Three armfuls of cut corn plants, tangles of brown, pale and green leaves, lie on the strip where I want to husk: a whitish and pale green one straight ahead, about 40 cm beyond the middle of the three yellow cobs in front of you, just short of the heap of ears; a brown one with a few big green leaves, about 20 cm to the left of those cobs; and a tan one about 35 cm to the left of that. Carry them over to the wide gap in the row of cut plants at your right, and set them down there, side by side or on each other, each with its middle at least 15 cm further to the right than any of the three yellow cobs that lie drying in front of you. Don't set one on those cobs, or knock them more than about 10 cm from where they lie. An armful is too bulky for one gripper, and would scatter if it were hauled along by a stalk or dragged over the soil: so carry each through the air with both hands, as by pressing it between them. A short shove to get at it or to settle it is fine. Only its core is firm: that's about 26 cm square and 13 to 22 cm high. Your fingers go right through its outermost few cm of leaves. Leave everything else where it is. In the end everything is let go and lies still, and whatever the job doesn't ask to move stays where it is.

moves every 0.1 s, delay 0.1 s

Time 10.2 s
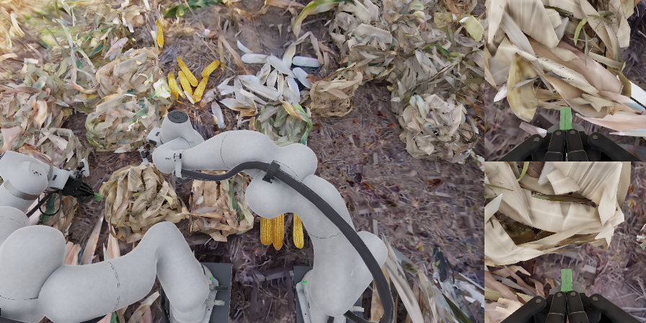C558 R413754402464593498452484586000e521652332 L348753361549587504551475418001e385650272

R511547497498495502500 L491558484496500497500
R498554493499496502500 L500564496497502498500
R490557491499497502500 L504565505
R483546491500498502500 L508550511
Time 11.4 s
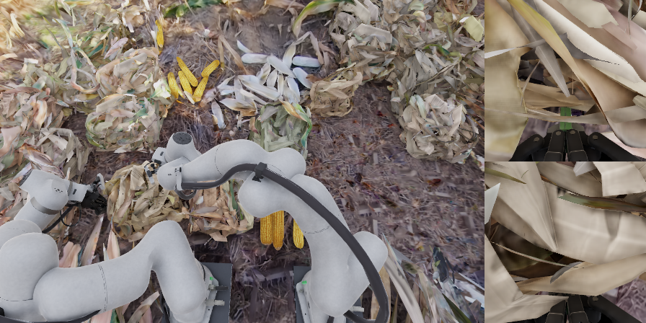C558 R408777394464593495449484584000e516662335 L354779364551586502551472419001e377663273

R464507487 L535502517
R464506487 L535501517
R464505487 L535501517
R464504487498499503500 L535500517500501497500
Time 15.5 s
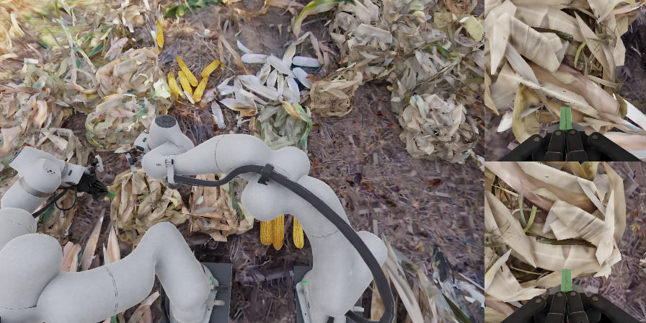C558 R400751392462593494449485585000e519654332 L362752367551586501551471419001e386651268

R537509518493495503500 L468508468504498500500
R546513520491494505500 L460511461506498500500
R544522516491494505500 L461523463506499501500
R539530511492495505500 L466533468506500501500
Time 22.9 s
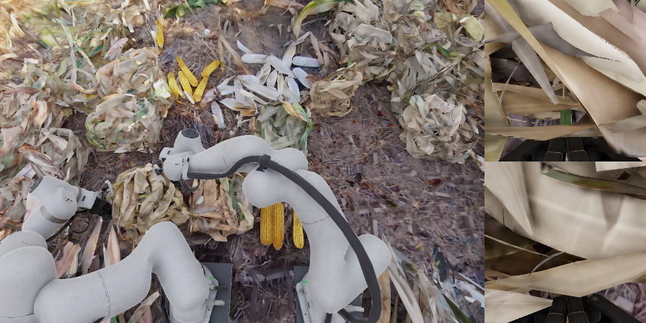C558 R412784394462591481442493581000e519669343 L359784358547588502552474419001e378665266

R451489452496500507500 L558499543505501491500
R451489452496500507500 L558499543505501491500
R451489452496500507500 L558499543506501491500
R451489452496500507500 L558499543506501491500
R451489452496500507500 L558499543506501491500
R451489452496500507500 L558499543506501491500
R451489452496500507500 L558499543506501491500
R451489452496500507500 L558499543506501491500
R451489452496500507500 L558499543506501491500
R451489452496500507500 L558499543506501491500
R500500500500500500500 L500500500500500500500
hold
R500500500 L499500500
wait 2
R498500498 L501500501
R498500498
R498500498
R498500498
R498500498
R498500498
R498500499
R498500499
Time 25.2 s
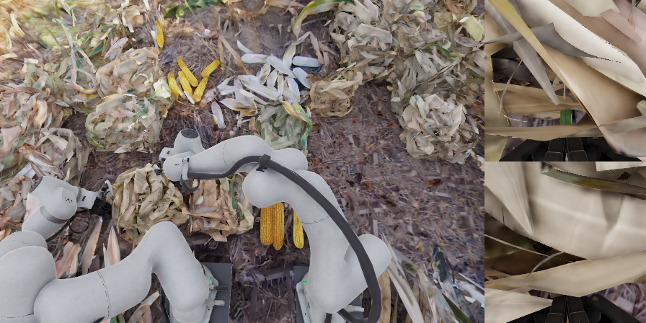C558 R411784394462591481442493581000e519669343 L359784358548588502552473419001e378665266

R479500485 L518500514
R476499483 L521500516
R474499481 L523500517
R473499480 L526501519
R472499479 L529501521
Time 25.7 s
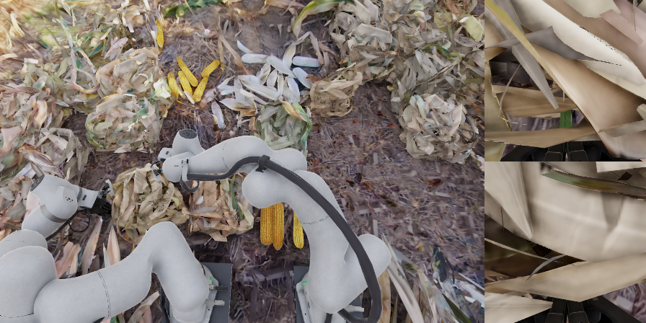C558 R411784394464592482442493581000e519670343 L359784358545589501553474419001e378665266

R471499478 L532501522502500497500
R470499477498500503500 L534501524502500497500
R469499476498500503500 L537501526502500497500
R468499475498500503500 L539501527503500497500
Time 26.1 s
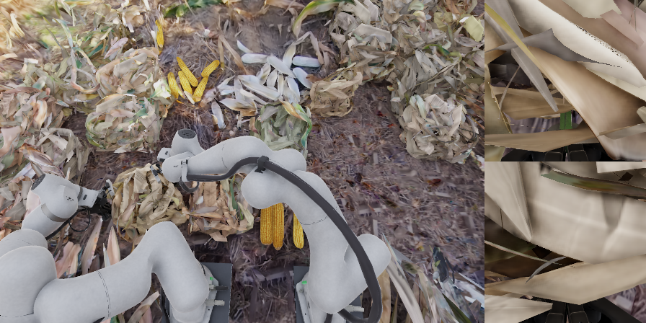C558 R411785394465592482442493581000e518670343 L359784358544590500553474419001e378664266

R467499474498500503500 L540502528503500496500
R466499473498500504500 L542502529503500496500
R465499473498500504500 L543502530503500495500
R465499472498500504500 L544502531503500495500
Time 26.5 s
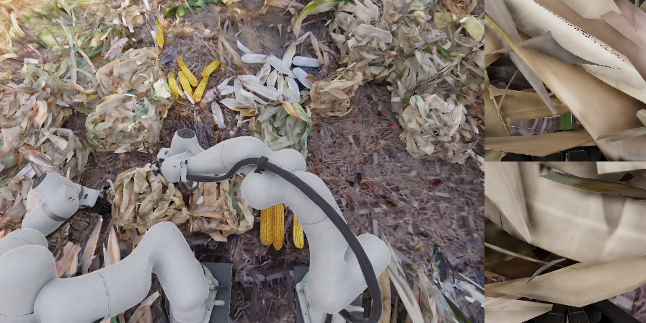C558 R411785394466592483442494581000e518670342 L359783359543590499553474419001e378664266

R464499472498500504500 L545502531504500494500
R464499471498500505500 L547503532504500494500
R463499471498500505500 L548503533504500494500
R463499471498500505500 L549503533504500494500
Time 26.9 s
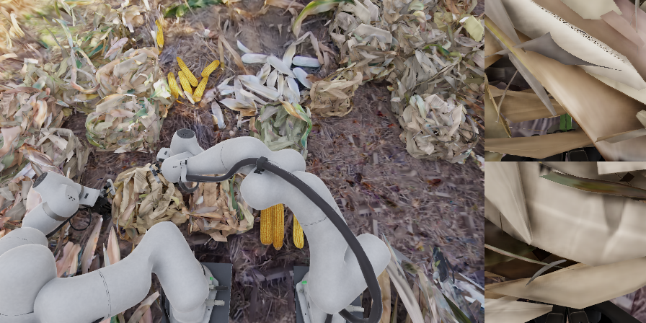C558 R411785395466592483442494581000e518670342 L359783359542591499553474420001e378663267

R462499470498500505500 L550503534504500494500
R462499470498500505500 L551503535504500493500
R462499470498500505500 L551503535504500493500
R461499469498500505500 L552503536505500493500
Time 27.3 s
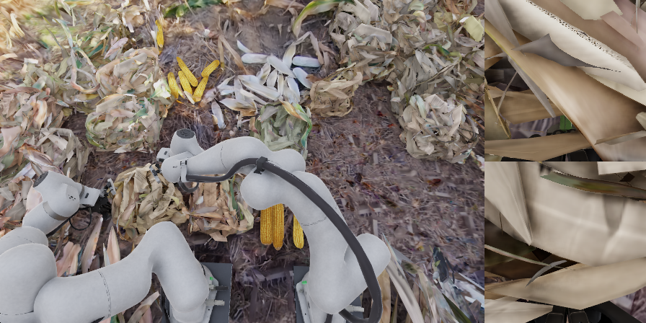C558 R411785395466593483442494581000e518670342 L359783359542591498553474420001e379663267

R461499469498500505500 L553503536505499493500
R461499469497500505500 L553503536505499493500
R461499469497500505500 L554503537505499492500
R461499469497500505500 L554503537505499492500
R461499469497500506500 L555504538505499492500
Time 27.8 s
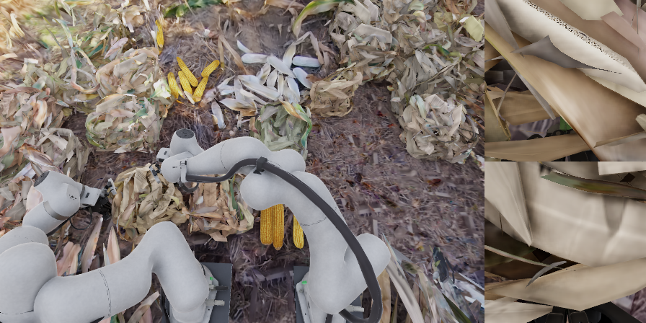C558 R411785395467593483442494581000e517670342 L359783359541591498554474420001e379662267

R461499469497500506500 L555504538505499492500
R461499469497500506500 L555504538505500492500
R461499469497500506500 L555504538505500492500
R461499469497500506500 L555504538505500492500
R461499469497500506500 L555504538505499491500
R461499469497500506500 L555504538505499491500
R461499469497500506500 L555504538505499491500
R461499469497500506500 L555504538505499491500
R461498469497500506500 L555502538506499491500
R461496468497500506500 L555501538506499491500
R461493467497500506500 L556498539506499490500
R461489467497500506500 L556494539507499490500
R461483466496500507500 L556488540507498489500
R462477465496500507500 L557483540508498488500
R462471463496500508500 L557478540508498486500
R462466460495499508500 L557475538509497485500
R462465458495499508500 L557478537508498485500
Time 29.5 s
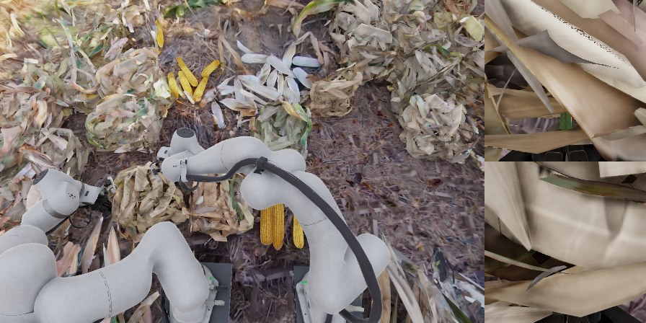C558 R411783396466593484442493581000e518670342 L359779360541591499554475420001e380662266

R462466456494499508500 L557482537508498486500
R463470454494499508500 L557488536508499487500
R464473453493499508500 L558492536507500487500
R464475452493499507500 L558494536507500487500
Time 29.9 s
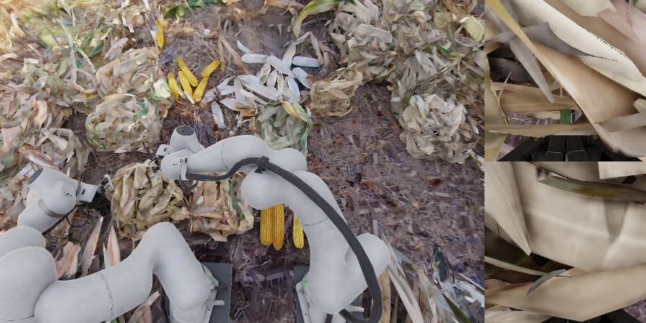C558 R411781397465593485442492581000e518669342 L359776360543590501555475420001e380661265

R464475451493499507500 L558494537507500487500
R463475451494499507500 L558494537507500488500
R463475451494499507500 L558494536507500488500
R463475451494499507500 L558494536507500488500
R463475451494499507500 L558495536507500488500
R463476451493499507500 L558495536507500488500
R463476451493499507500 L558495537507500488500
R463475451494499507500 L558495537507500488500
R463475451494499507500 L558495537507500488500
R463474451493499507500 L557493537507501487500
R463472451493500507500 L557492538507501487500
R462467452493501508500 L556487541507503487500
R461462452493503508500 L554483543507504487500
R461463451493502508500 L554485542507504487500
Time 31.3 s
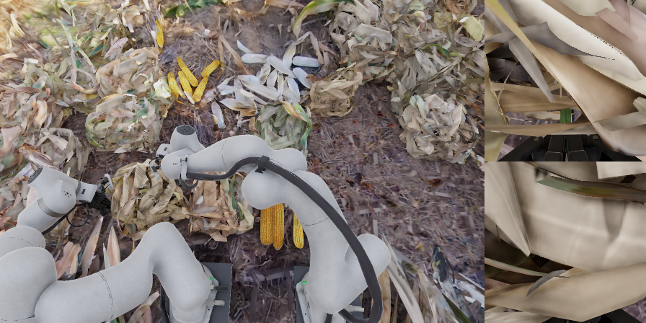C558 R411780398465592485444492582000e518668342 L359775361543590501554475420001e381661265

R461466449493501508500 L555489541507503487500
R461463449493503509500 L554486543507505486500
R461465449493502509500 L555488543507504486500
R460467450493502509500 L556490544507503486500
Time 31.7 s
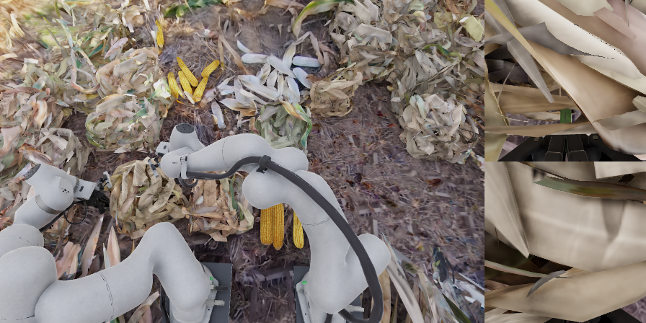C558 R411777398465592486445492583000e519666342 L359772362543590500552475418001e381660265

R460470450493501509500 L557493543507502487500
R460472450493501509500 L558496543507502487500
R459473449493500509500 L558496542507502487500
R459473449493500509500 L559496542507502487500
R459473449493500509500 L559496542507502487500
R459473449493500509500 L559496542507502487500
R459473449493500509500 L560496542507502487500
R459473449493500509500 L560496543507502487500
R459473448493500509500 L560497543507502487500
R458473448493500509500 L561497543507502487500
R458473448493500509500 L561497542507501487500
R500500500500500500500 L500500500500500500500
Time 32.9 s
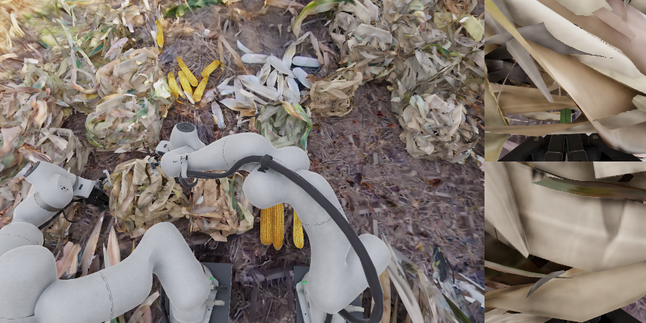C558 R411776398465592486446492584000e519666341 L359771362543590499551475418001e381660266

hold
R500500500 L499500500
hold
R500497502
R503498505 Le500500500
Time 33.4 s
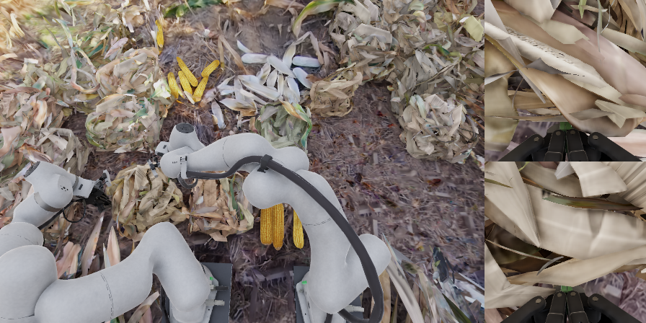C558 R410776397464592485446492584000e519666341 L359771362543590499551475418001e381660266

R505499506 Le500500500
R505499506
R505500505
R504499504
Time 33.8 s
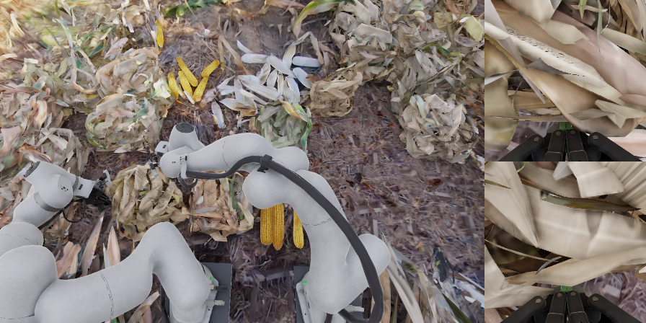C558 R411776398464592486446492584000e519666341 L359771362543590499551475418001e381660266

R502499501
hold
R500498498
R500498498
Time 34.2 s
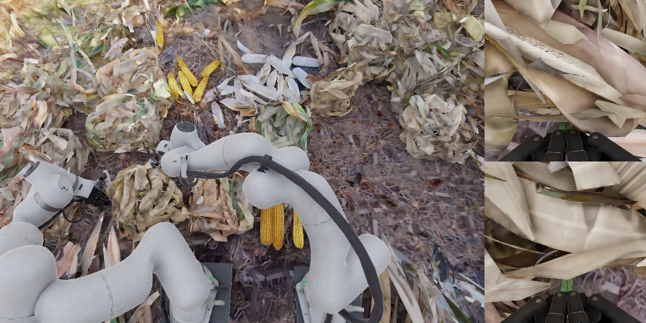C558 R411776399464592486447492584000e519666341 L359771362543590499551475418001e381660266

R500498499
R501499499
hold
hold
